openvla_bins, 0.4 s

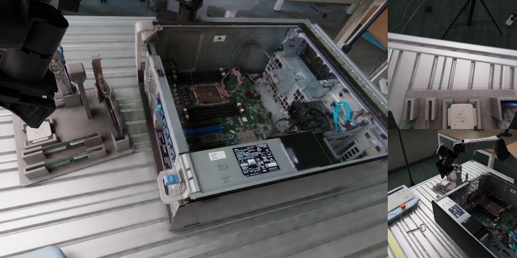R -294 -28 437, -63 65 43, -43 -75 50, 44. Camera 476, 18 -57 -80

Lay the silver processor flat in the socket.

128 128 128 128 127 128 154
